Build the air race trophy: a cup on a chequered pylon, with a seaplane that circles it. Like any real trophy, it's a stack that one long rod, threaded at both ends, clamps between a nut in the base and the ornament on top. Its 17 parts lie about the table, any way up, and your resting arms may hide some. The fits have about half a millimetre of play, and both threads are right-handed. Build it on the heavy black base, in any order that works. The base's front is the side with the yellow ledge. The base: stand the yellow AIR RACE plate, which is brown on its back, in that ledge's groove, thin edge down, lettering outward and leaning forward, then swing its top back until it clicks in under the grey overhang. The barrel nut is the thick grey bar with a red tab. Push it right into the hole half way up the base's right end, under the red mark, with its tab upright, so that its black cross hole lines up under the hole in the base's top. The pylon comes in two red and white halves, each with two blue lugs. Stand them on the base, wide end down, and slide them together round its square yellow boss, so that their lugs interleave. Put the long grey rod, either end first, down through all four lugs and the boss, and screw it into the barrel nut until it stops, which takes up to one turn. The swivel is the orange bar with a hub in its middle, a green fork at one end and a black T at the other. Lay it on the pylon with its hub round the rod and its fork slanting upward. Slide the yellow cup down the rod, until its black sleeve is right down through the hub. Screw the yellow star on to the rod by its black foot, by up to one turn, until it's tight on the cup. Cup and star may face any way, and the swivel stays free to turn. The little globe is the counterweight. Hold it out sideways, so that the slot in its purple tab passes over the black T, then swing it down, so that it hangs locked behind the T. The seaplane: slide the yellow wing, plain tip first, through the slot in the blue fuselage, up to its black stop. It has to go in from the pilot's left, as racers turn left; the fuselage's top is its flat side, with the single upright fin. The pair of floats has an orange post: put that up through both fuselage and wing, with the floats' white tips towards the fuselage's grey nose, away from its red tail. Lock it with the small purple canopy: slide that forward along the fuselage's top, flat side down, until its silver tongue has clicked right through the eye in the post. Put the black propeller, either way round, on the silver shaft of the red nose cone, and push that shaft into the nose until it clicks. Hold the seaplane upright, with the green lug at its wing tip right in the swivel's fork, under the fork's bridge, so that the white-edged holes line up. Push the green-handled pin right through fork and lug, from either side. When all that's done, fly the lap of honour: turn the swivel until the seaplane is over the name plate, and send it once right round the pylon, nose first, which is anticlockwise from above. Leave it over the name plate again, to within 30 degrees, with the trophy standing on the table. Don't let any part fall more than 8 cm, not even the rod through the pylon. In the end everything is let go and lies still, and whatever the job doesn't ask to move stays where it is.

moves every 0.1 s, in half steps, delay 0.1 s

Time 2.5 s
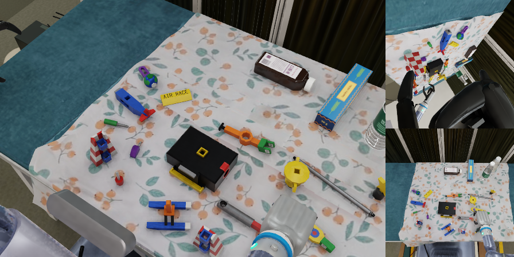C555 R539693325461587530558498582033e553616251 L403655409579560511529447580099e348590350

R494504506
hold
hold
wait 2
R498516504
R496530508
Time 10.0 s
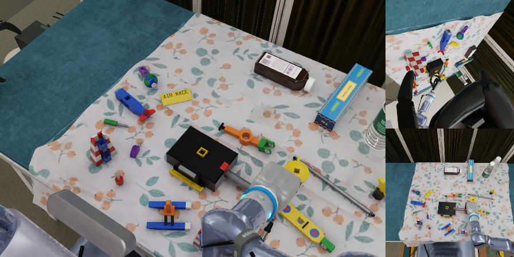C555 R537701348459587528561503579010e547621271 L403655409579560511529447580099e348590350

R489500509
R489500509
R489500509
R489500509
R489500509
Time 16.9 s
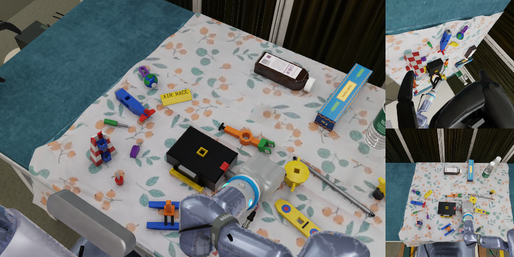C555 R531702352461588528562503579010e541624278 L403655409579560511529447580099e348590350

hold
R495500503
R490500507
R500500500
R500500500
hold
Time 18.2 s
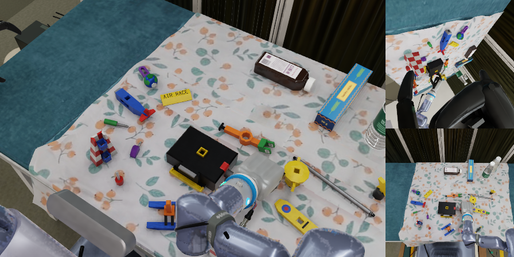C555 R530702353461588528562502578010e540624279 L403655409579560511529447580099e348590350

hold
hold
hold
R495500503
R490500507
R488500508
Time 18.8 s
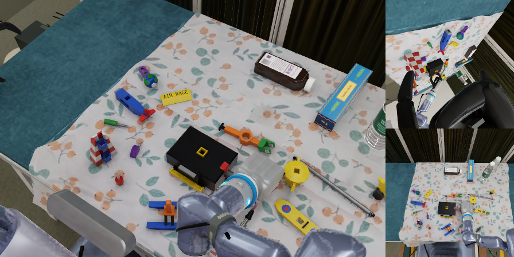C555 R530702353461588528562502578010e541624279 L403655409579560511529447580099e348590350

R500500500
R500500500
hold
hold
hold
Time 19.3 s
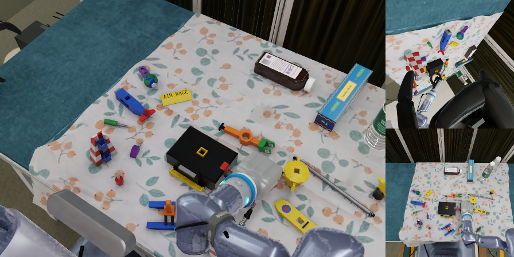C555 R529702354461588528562503579010e540624280 L403655409579560511529447580099e348590350

R495500503
R490500507
R488500508
R487500509
R487500509
R487500509
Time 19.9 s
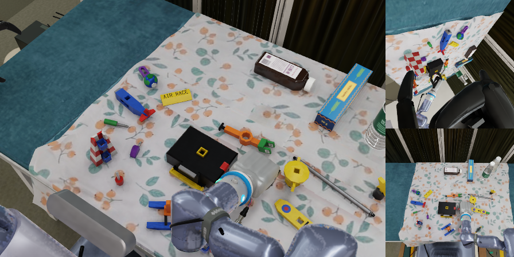C555 R527702355462588528562502578010e539625282 L403655409579560511529447580099e348590350

R485500510
R488500511
R489500509e490494521
R492500506e494494516
R495500503
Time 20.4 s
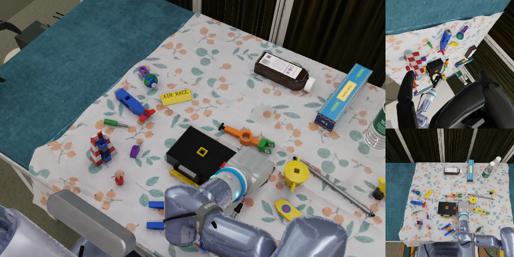C555 R525702357461588528562503578010e537625284 L403655409579560511529447580099e349590351

hold
hold
R498500501500500500526 L533522478487514502500
R498500501500500500526 L567544453473528503500
R503488498500500500515 L585556441467536505500
R512474492500500500505 L584556442468536507500
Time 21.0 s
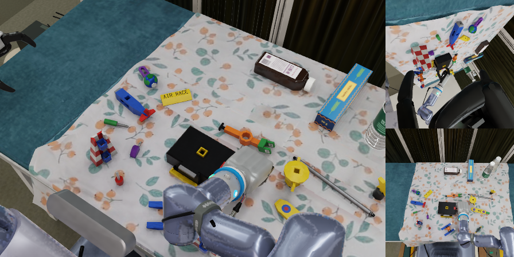C555 R524701357461588528562503579023e538623284 L413662402579561490542460581099e352588355

R519466489 L582556443467536508461
R523466487 L582556443467534508461
R540458466506490498500 L582556443465534509483
R559450444512478499500 L584556442465534509500
R576450427513474498500 L582558443466532511500
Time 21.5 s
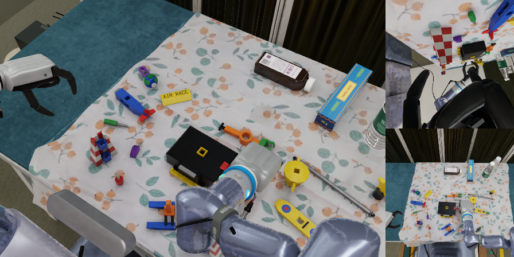C555 R531691351458586529555499583024e546615274 L434676388566556450567487573059e361587365

R573450429514472500500 L581558441466532511500
R569452430514472500500 L548536463480520506500
R569452427513472498500 L514512488495508503500
R568452426512472497500e500422370 L498504501
R573452425511472495500e483438377
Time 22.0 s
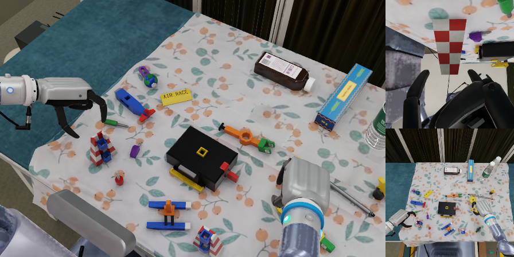C555 R547677335448580531534486593024e557596244 L445683380556550433577501564059e370588371

R568456433512472492500
R549476448506482491500
R553472443508478490500
R562458437513474494500
R569452430516468487500
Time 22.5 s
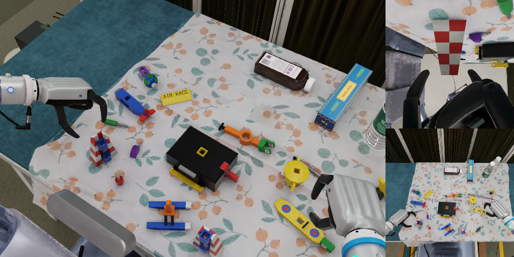C555 R561667322442576530518476595024e555586230 L445683380556550433577501564059e371588371

R535472459511478491500
R509492484503490493500
R494498502
hold
hold
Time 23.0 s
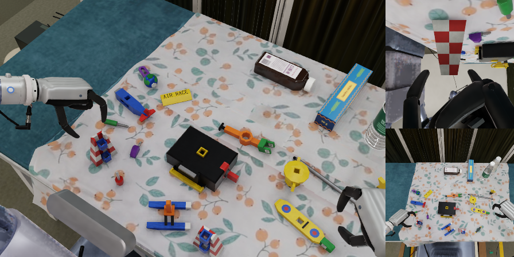C555 R565663317443577528507471596024e555583231 L445683380556550433577501564059e371589371

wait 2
L508508490
L515516483
L517514482
L513510487
L512508489
L511508488
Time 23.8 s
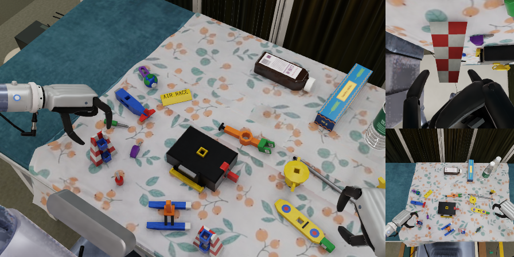C555 R565663317443577528507471596024e555583231 L448687377555550433577501564059e371592372

L509508489
L508508490
L506504494
L504502495
L506504494
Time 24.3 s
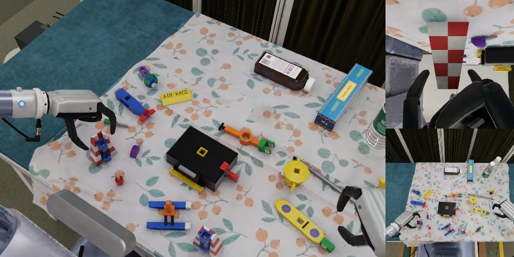C555 R565663317443577528507471596024e555583231 L450688375555550433577501564059e372595372

L506502494
hold
L500498500502500499460
L500500500502500499460
L500500500502500499464
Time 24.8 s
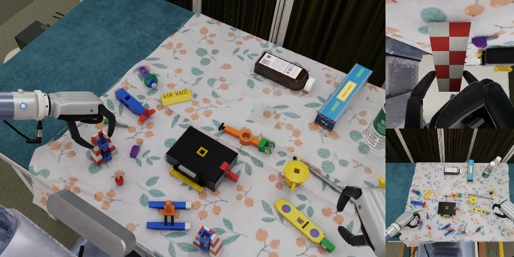C555 R565663317443577528507471596024e555583231 L450689374556550433577501564038e372595372

L500500500500500500467
L498500501500500500467
L498500501500500500467
L500500500
L500500500
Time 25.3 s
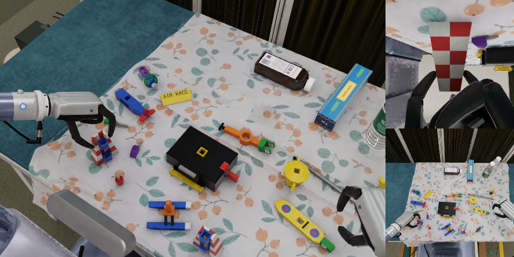C555 R565663317443577528507471596024e555583231 L450689374555550433577500564038e372594372

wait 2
L500476500
L500450500
L530444502502494499490
L558452500500488500490
L575464493496482498490
L575476498497480499490
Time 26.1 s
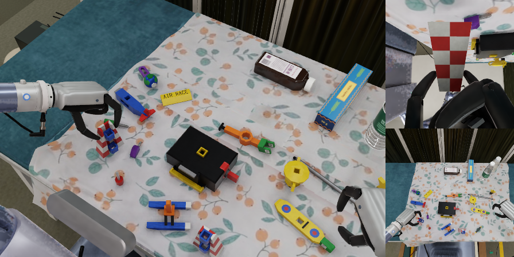C555 R565663317443577528507471596024e555583231 L458678375559552438572500569038e375590373

L573482494494482499490
L575480493496482498490
L574480496499482498490
L575482493498482497490
L574482496499482498490
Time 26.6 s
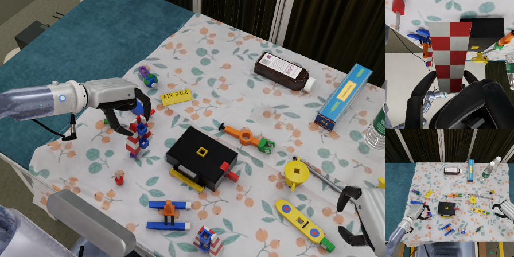C555 R565663317443577528507471596024e555583231 L476674374569551448560501580038e390596377

L574482496499482498490
L573480494501482497490
L569486495501482497490
L563488497501486497490
L551490497502488499490
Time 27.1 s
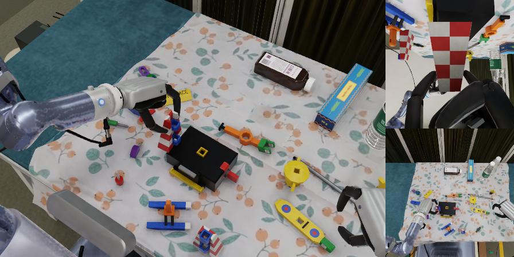C555 R565663317443577528507471596024e555583231 L493671373576550459547500588038e409603377

L542490498500490500490
L534494497499492498490
L522504500
L509514499
L506516498
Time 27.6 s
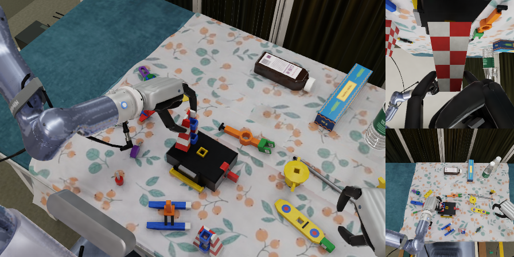C555 R565663317443577528507471596024e555583231 L500671374579550464542500591038e418607375

L506514498
L506514498500498500490
L506514498
L505514497
L504506499
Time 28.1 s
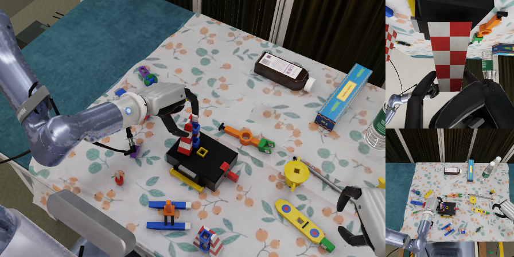C555 R565663317443577528507471596024e555583231 L501675374579550465541500591038e419609374

L503502498
hold
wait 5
L501504497
L499510496500498500490
L499510496
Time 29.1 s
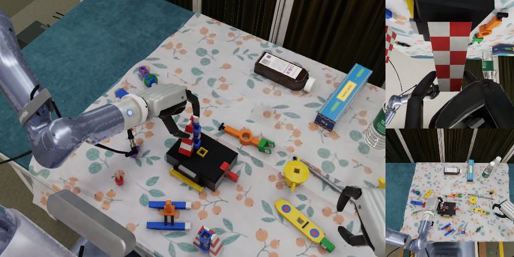C555 R565663317443577528507471596024e555583231 L502676373579550464541500591038e419610373

L499506498
L499504503
L503504501
L503502498
L507500496
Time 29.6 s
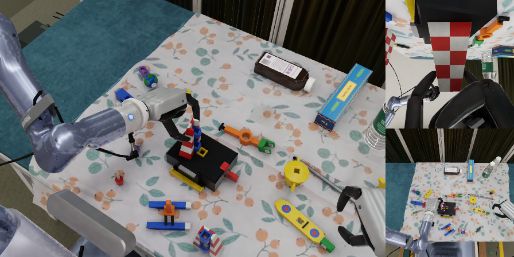C555 R565663317443577528507471596024e555583231 L502677372579550465541500591038e420612372

L507498496
L507498500
L504498502
L503498505
L503500505
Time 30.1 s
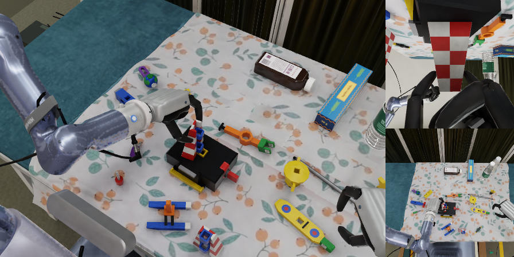C555 R565663317443577528507471596024e555583231 L503677372579550465540500592038e421611372

L503500505501508502490
L502498503503516501490
L502498503502520499490
L504498502500522500490
L504498499500520500490
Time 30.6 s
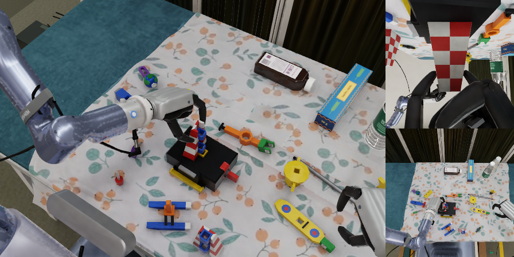C555 R565663317443577528507471596024e555583231 L505677371574550455552500585038e418608374

L504500499500516500490
L503500498500508500490
L503500498
hold
hold
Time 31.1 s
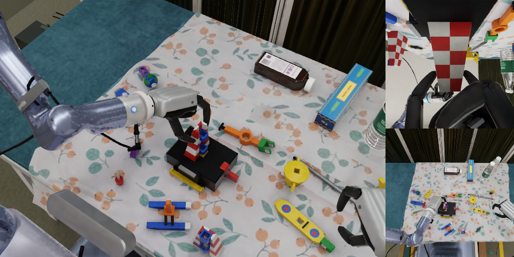C555 R565663317443577528507471596024e555583233 L505677371571550450558500581038e415605376

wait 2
R457516504488478501500 L500500500
R416530511478456500500 L500502500
R396536517476442497500 L500502500500500500527
R400538516476442497500 L500502500500500500527
R397538516479440497532 L490494507500500500520
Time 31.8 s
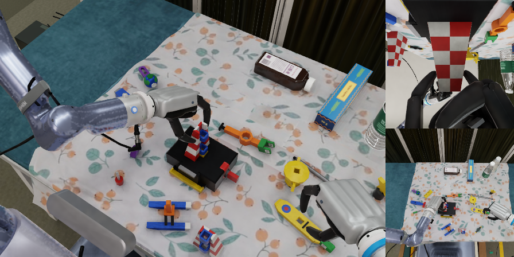C555 R547670319438579494474487596024e557582245 L506677371571550450558499581050e415605376

R394538518480440499532 L478488517500500500506
R393538516481440501518 L471482524
R395538515482438502505 L470484523
R395538515483438504500 L442486529506506501500
R393538516486438504500 L414490541511512502500
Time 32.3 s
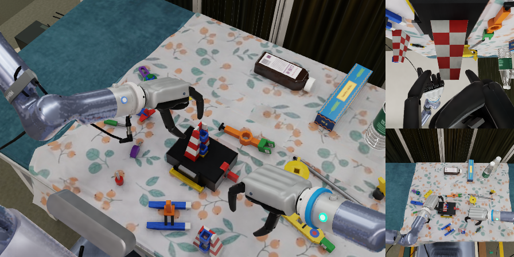C555 R521679323451573452430500571052e556586269 L499673375570550448560498580052e406600378

R433524508492462503500 L396494550514512503500
R476510499497486499500 L397492544513514501500
R505504497 L398492542513514501500
L397492544514514503500
L396494546517514503500
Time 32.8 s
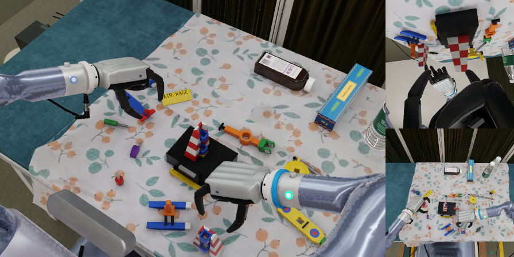C555 R512682324459571442419501559052e552591281 L475669386565554446569490572052e382590376

L394496547517514503500
L395496544517514503500
L396496546519516504500
L396494546519516504500
L396492546519514504500
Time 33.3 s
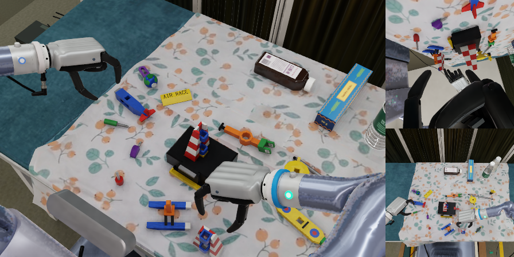C555 R512682324460571442419502559052e552591282 L450667397558560446577481561052e367583369

L397490544518514502500
L399490543517514501500
L436496526513508501500
L477502506
L499502496
